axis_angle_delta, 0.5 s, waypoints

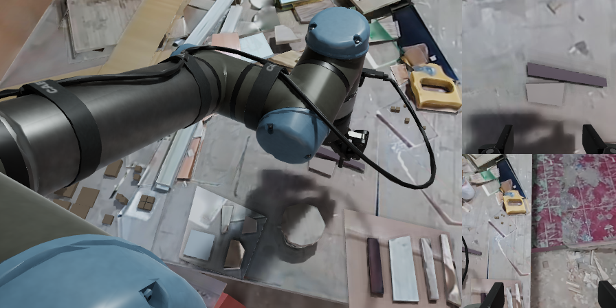R 372 -321 430, 47 2 -88, 1 -100 -2, 88. L 454 15 80, 0 -1 -100, -7 -100 1, 69. Camera 77 -2 767, 44 23 -86, 25 -96 -13

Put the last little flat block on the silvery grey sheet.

right gripper: 8.8
left position: 1.9 -0.1 -5.4; gripper: 6.9
